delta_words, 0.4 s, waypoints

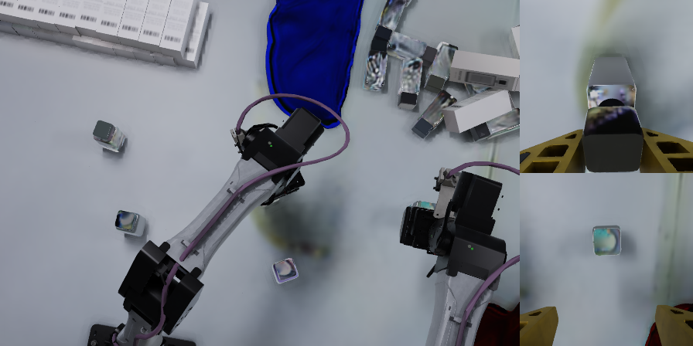R 291 1071 104, 8 97 23, 98 -4 -19, 66. L 16 1150 184, -1 100 -3, 92 2 40, 31. Camera 1259, 0 98 18, 100 0 0

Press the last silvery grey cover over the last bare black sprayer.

R right 0 tipaway 0 open 1 L left 2 down 16 away 1 tipaway 1 tipright 1 close 31
